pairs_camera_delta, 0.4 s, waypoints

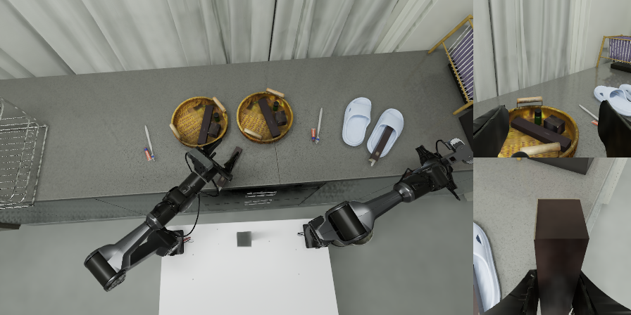R 653 17 829, 65 -18 74, 50 83 -25, 21. L -27 -31 818, 66 -72 23, 75 61 -25, 63. Camera 1017, -3 -33 -94

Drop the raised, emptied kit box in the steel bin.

R: position x=+41 y=+132 z=-16 rotation rx=-4.2 ry=+1.9 rz=+17.3 grip=-3 | L: position x=+0 y=+0 z=+1 rotation rx=-0.2 ry=-0.3 rz=+0.0 grip=+1
